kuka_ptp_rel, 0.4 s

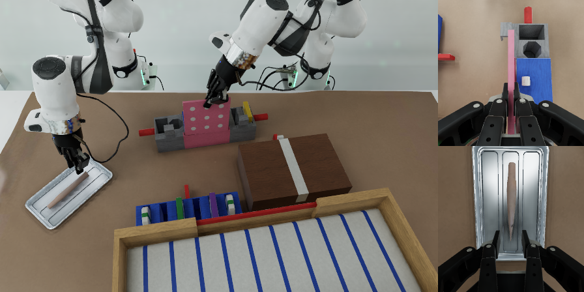R joints -10 2 7 -135 -14 147 47, 545 -444 79, 16 -15 -98, -61 -80 2, 35. L joints -29 -7 -19 -130 -32 145 58, 403 -41 207, 9 -48 -87, -99 -17 -1, 8. Camera 1060 -13 860, -60 1 -80, 1 100 0

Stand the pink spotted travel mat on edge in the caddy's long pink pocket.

R: PTP_REL {A1 0.03, A2 0.06, A3 -0.07, A4 -0.01, A5 -0.05, A6 0.06, A7 0.00}
R: GRIP(34.9)
L: PTP_REL {A1 -0.07, A2 0.13, A3 0.09, A4 0.04, A5 0.09, A6 0.01, A7 0.01}
L: GRIP(0.1)
